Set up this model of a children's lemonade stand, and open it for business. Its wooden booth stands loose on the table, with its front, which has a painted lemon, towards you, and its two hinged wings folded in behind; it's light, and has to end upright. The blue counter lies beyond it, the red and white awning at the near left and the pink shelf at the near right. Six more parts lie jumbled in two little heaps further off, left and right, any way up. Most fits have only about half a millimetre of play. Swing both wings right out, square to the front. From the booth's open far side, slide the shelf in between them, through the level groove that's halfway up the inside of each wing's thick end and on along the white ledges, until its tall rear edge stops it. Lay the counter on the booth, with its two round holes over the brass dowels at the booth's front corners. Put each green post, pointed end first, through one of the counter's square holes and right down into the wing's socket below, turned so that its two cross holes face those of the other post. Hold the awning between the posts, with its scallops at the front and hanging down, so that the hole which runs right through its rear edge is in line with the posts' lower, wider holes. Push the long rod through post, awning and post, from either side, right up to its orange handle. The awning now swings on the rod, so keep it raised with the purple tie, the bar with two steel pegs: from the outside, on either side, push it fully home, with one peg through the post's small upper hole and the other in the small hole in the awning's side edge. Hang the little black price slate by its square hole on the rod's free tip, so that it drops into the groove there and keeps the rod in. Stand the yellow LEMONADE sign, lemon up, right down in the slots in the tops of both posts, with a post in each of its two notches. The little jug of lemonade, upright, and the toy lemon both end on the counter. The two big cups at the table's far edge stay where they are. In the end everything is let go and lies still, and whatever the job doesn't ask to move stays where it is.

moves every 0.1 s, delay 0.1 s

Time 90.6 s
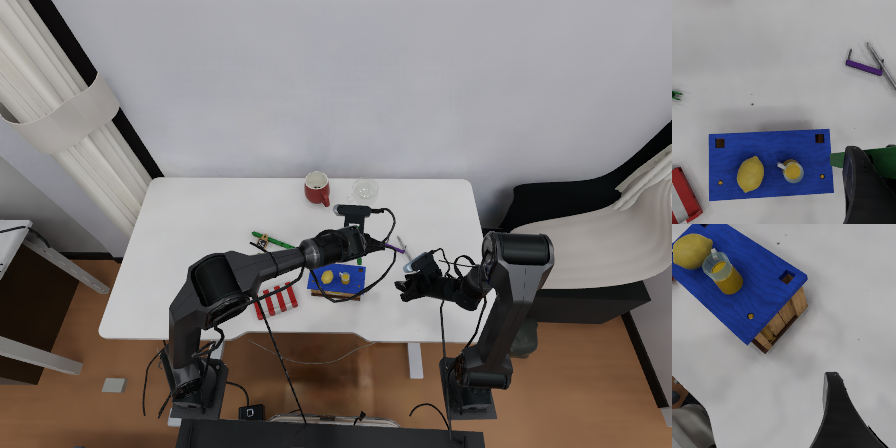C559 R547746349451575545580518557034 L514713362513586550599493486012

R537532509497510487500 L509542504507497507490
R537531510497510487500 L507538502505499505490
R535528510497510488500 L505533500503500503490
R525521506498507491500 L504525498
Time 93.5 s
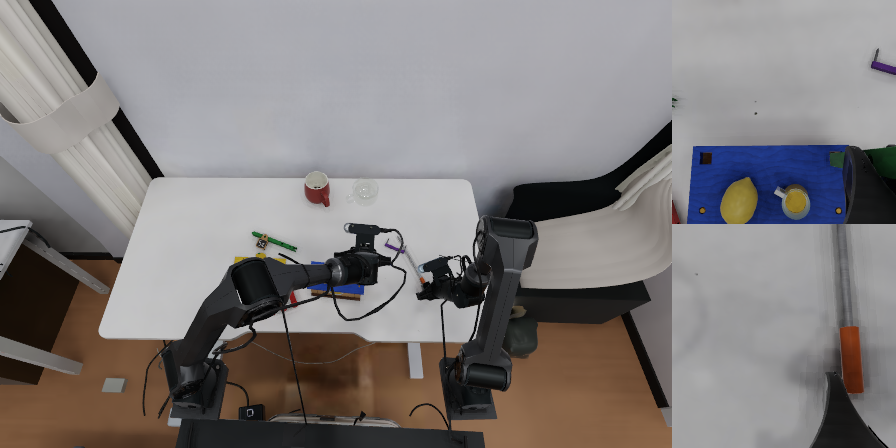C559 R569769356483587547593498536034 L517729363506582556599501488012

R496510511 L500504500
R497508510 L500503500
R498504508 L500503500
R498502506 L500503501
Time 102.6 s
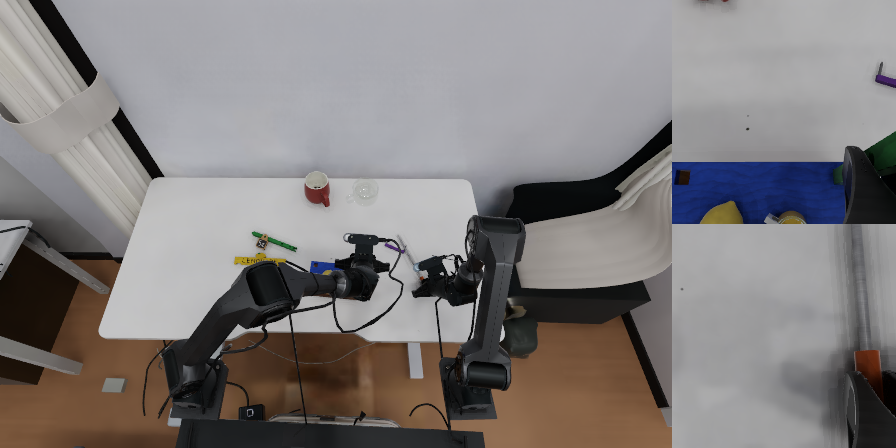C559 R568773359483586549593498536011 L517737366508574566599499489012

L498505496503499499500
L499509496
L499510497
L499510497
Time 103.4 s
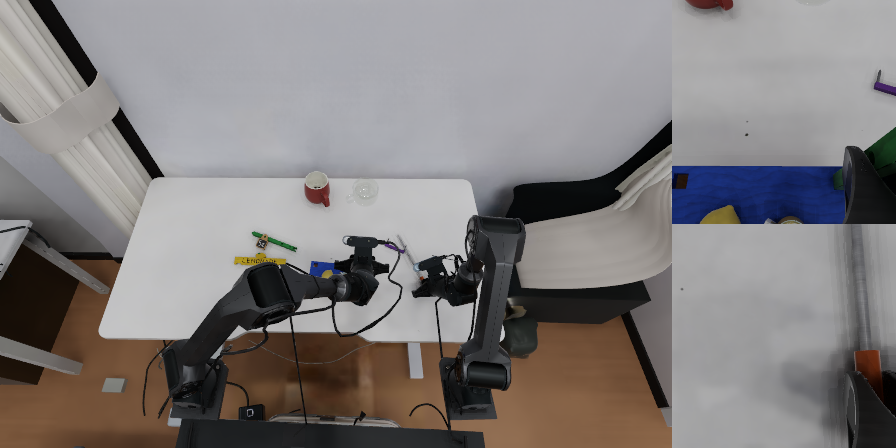C559 R568773359483586549593498536011 L517737366509571570599498490012

L499509495
L499509495
L499509496
L499509495
L499509495
L499509495
L499509495
L499509496
L499509495498500501514
L499509495498500501506
L499505497
L501490502
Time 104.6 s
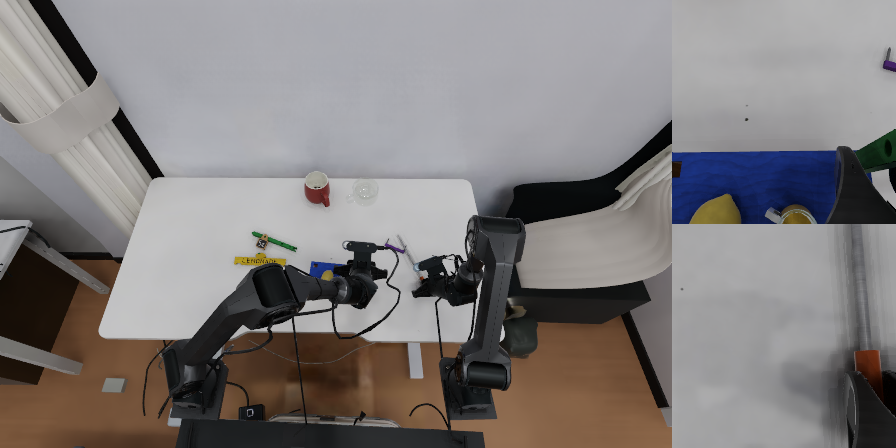C559 R568773359483586549593498536011 L516744363507575566599500489019

L503486503502499498500
L503487503502499498500
L503488503
L502490503
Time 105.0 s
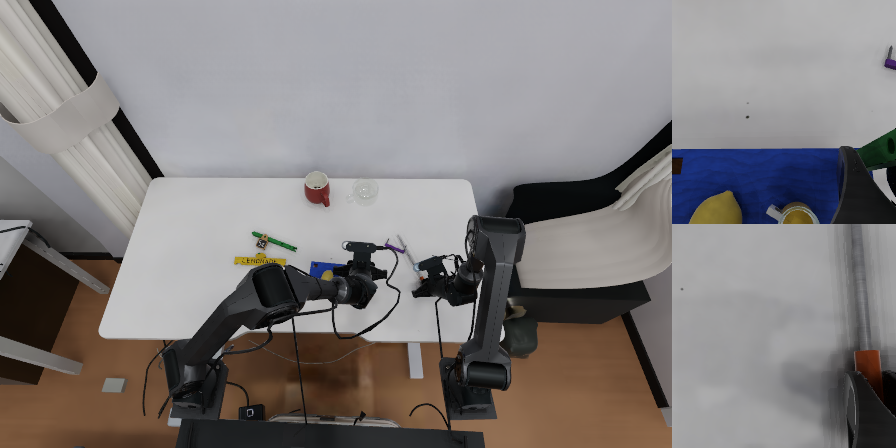C559 R568773359483586549593498536011 L517742364508574567599499489019

L501494502
L501497500
hold
hold
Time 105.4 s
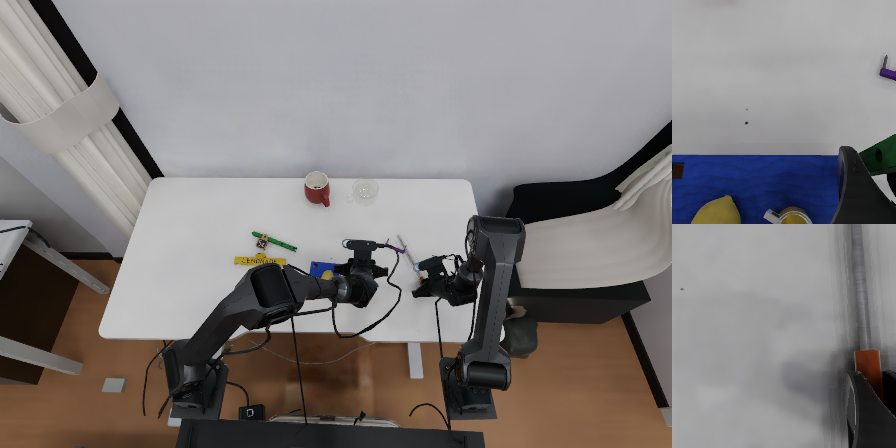C559 R568773359483586549593498536011 L517741364508573567599498490019

hold
hold
L500500501500500500511
L500500501500500500512
L498490490500500501506
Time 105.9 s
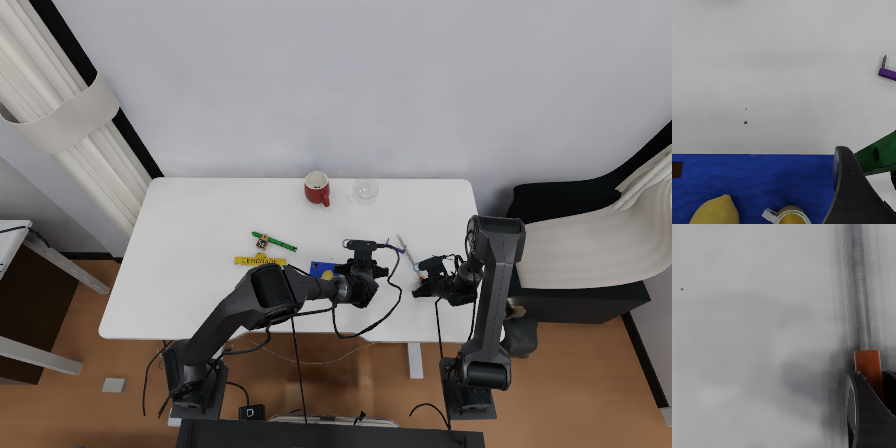C559 R568773359483586549593498536011 L517741364508573567599498490029

L496479480
L482480478497502502500
L468487482493503502500
L465496489493503503500
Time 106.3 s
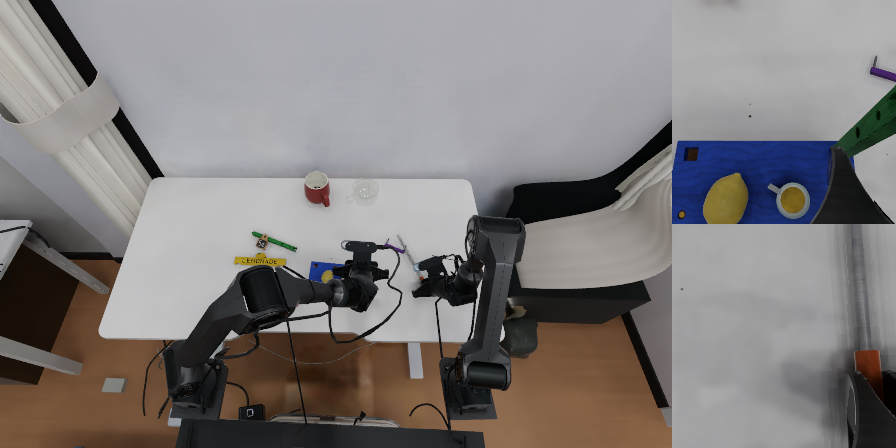C559 R568773359483586549593498536011 L512733358508575566599499489029

L464504495491504502500
L462509500491505502500
L458512502490506502500
L471510501492504502500
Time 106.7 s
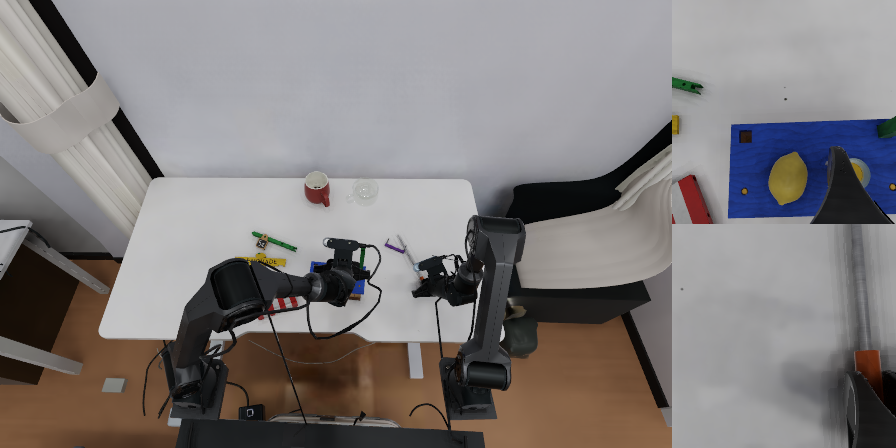C559 R568773359483586549593498536011 L500734358508580559599501486029

L472510502492504502500
L468510501491505502500
L461512501490506502500
L471510501492504501500
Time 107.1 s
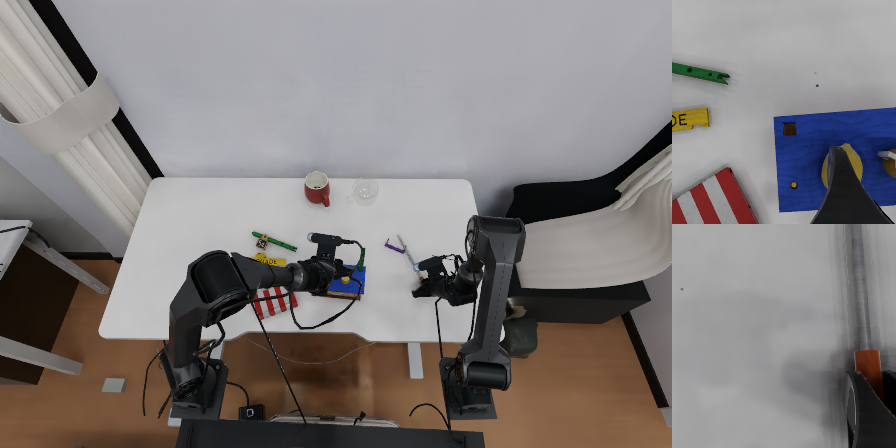C559 R568773359483586549593498536011 L488736360507586551598503482029

L472511503492504501520
L470512504491505501520
L464514506490506501511
L474511504493505500500
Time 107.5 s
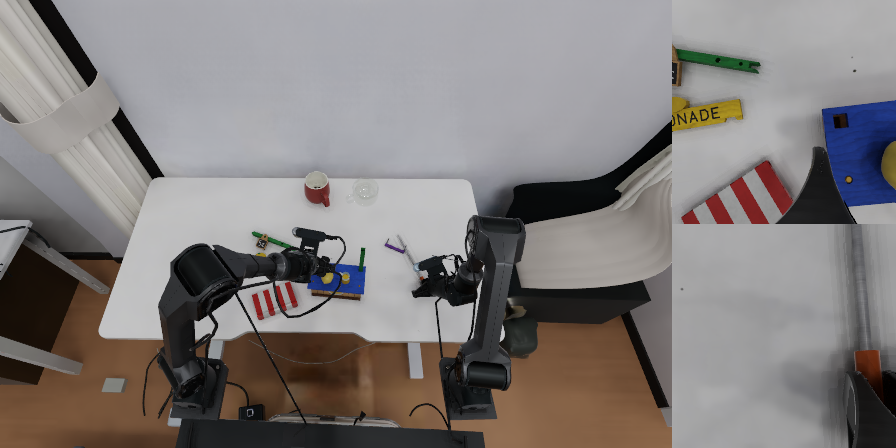C559 R568773359483586549593498536011 L476739363506590543597504478049

L476513508493505500500
L475514512493505500500
L470517516491506501500
L478515512493504501500
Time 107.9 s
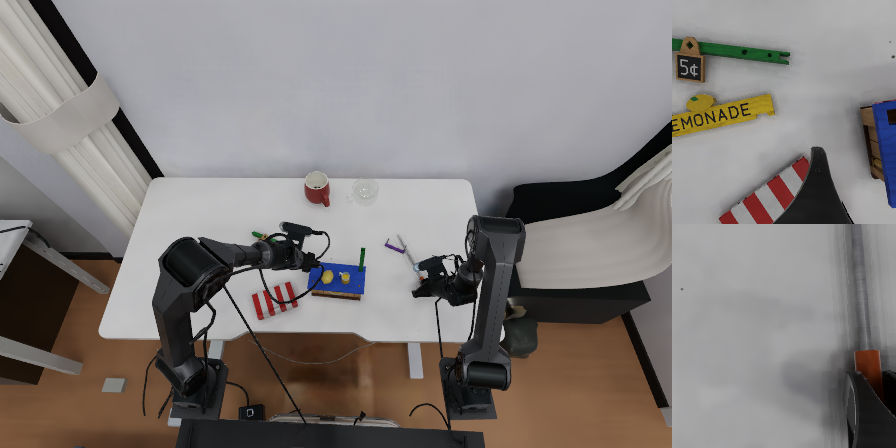C559 R568773359483586549593498536011 L468741366506593537596504474050

L479517514493504501500
L477519517493504501500
L472522521491505502500
L478518515493503501500
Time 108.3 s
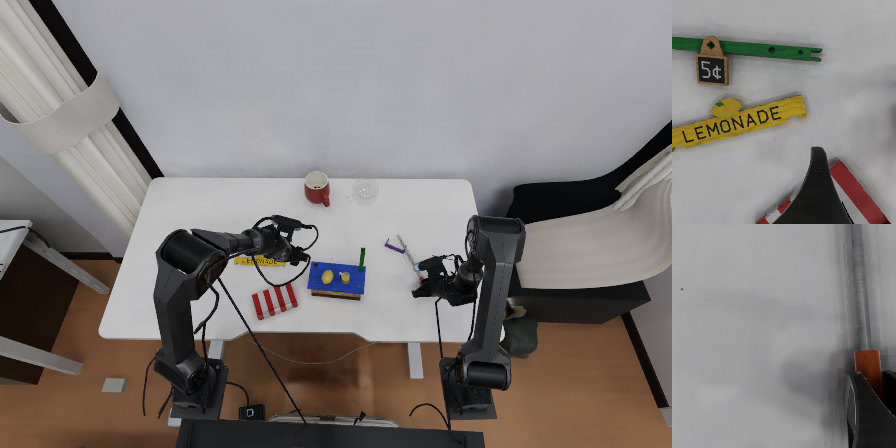C559 R568773359483586549593498536011 L460745373506596528595504469050

L478519515493503502500
L475521517492503502500
L471524523491504502500
L478519515493503502500
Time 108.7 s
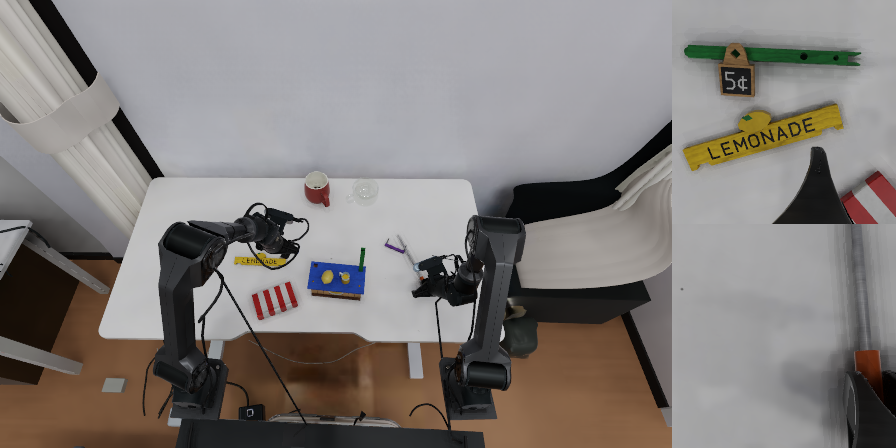C559 R568773359483586549593498536011 L452750380504598521594503465050

L478519515493503502500
L476521518492502502500
L473523521492503502500
L477519515494502501500
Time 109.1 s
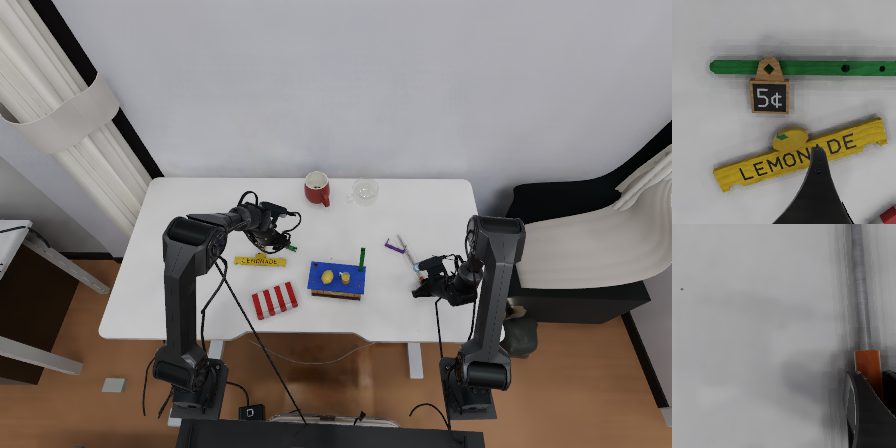C559 R568773359483586549593498536011 L446754387503599515593503463050

L480518511494502501500
L484517510494502501500
L485516509495502501500
L485515507495501501500
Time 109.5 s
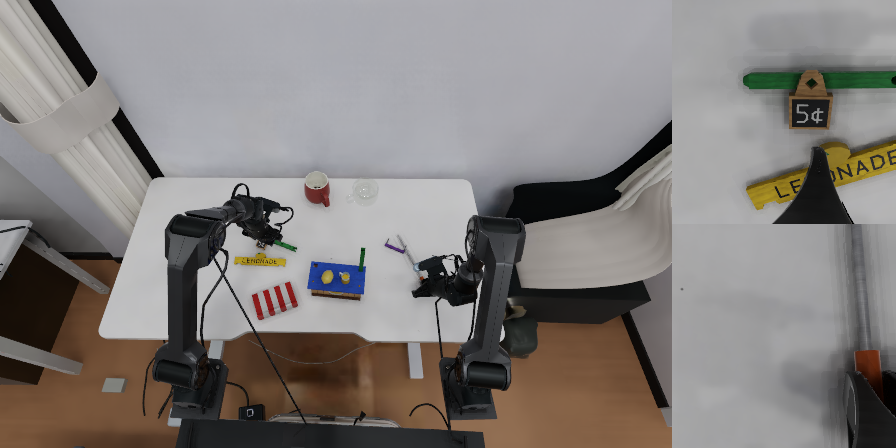C559 R568773359483586549593498536011 L441758391502599510592502460050

L487513505496501501500
L489512504496500501500
L491512503497500501500
L491512503497500501500
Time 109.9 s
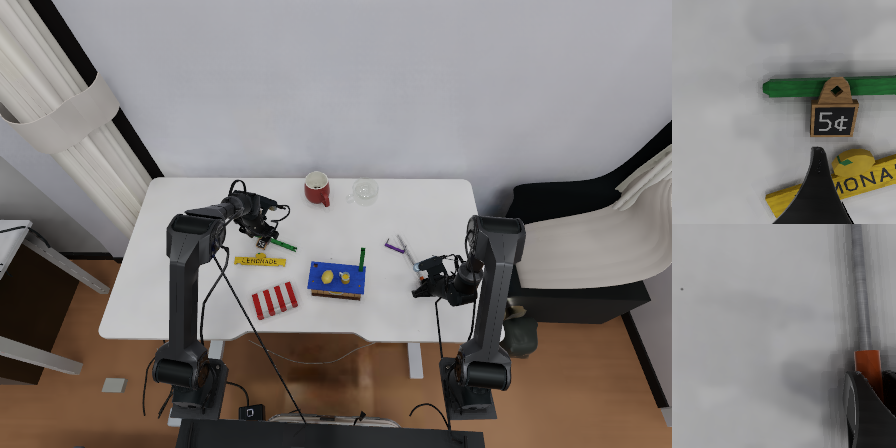C559 R568773359483586549593498536011 L438759394501600507591502459050

L491512503
L490511503497500501500
L492510501
L494509499
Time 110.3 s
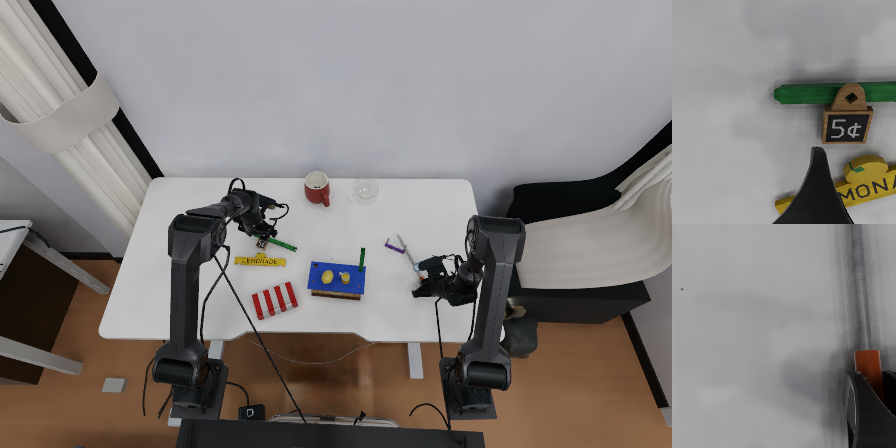C559 R568773359483586549593498536011 L436761395500600505591502459050

L496508498
L496508498
L497507498
L498504499
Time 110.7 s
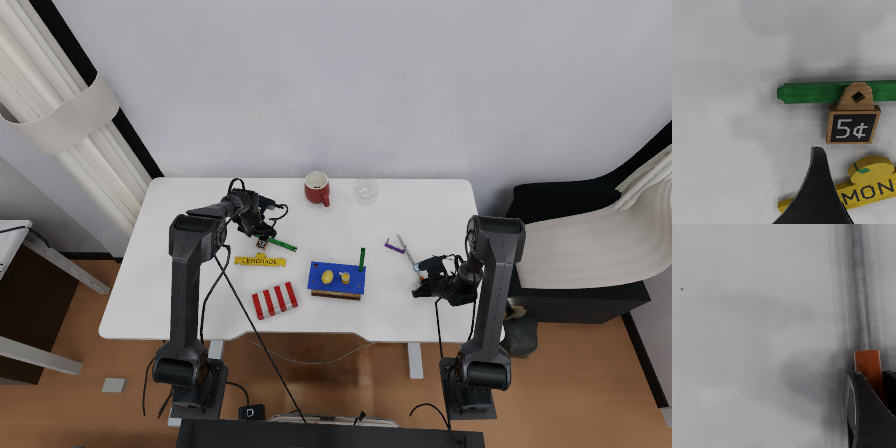C559 R568773359483586549593498536011 L436762395500600504591502459050

hold
hold
hold
L500514502500501499500
L501528504
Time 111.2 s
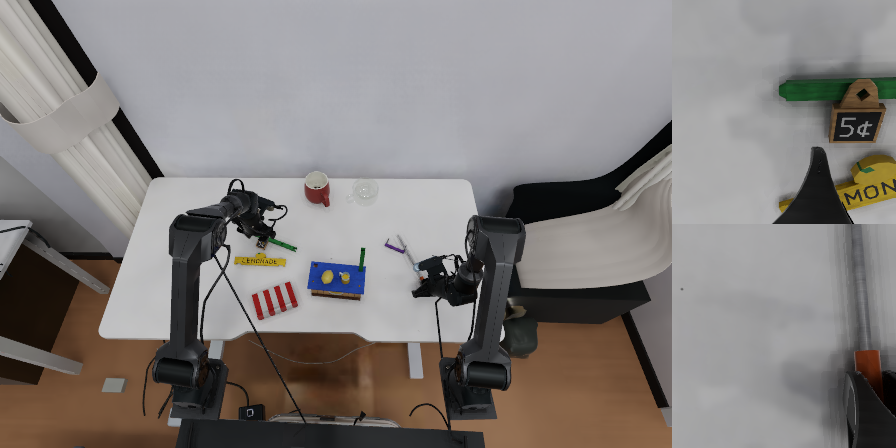C559 R568773359483586549593498536011 L435763395500600503591502459050

L501529504
L502521504
L502510505
L502505506503499498500
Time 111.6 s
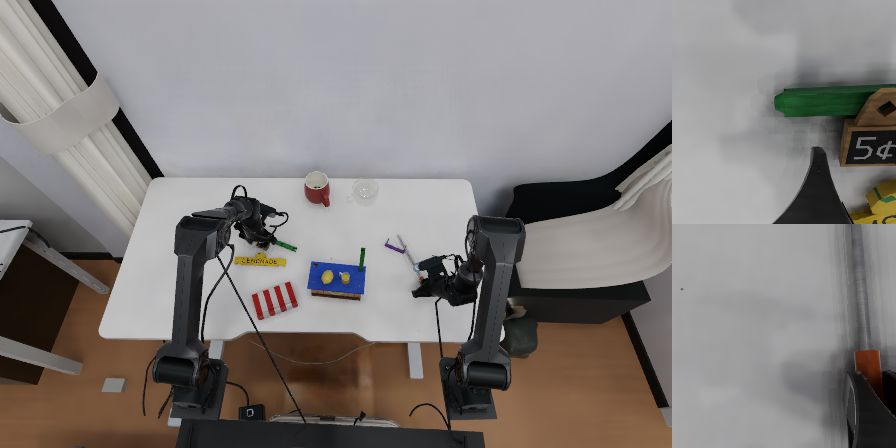C559 R568773359483586549593498536011 L435772394499600501591501458050

L502502506503499498500
L502501505
L502500503
L502500502
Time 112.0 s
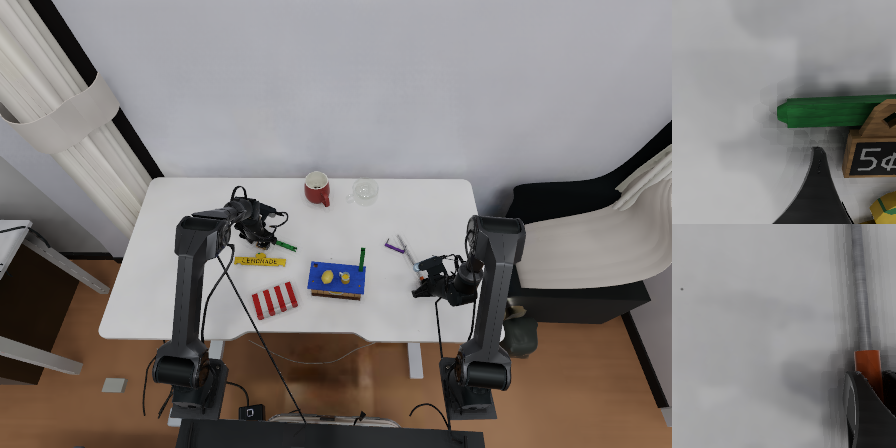C559 R568773359483586549593498536011 L435772395500600503591501458050

L502500502501499500460
L502500502501499500460
L502500502501499499465
L502500502500500500468
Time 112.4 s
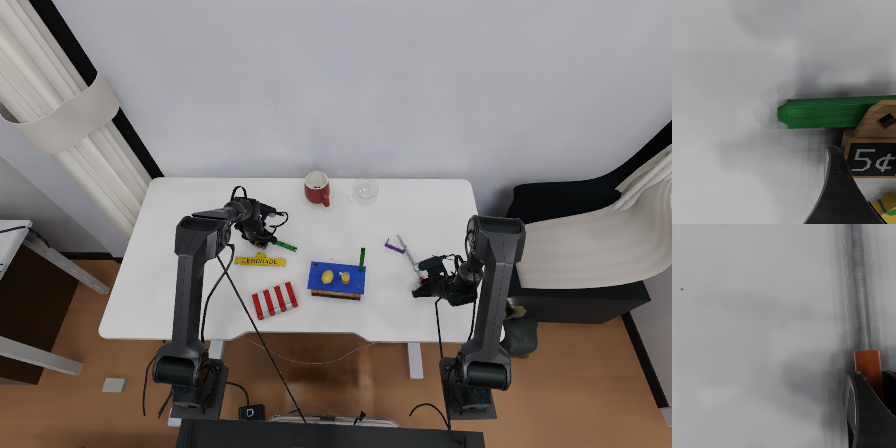C559 R568773359483586549593498536011 L435772395501600503591501458033

L501500501500500500468
L501500501500500500468
hold
hold
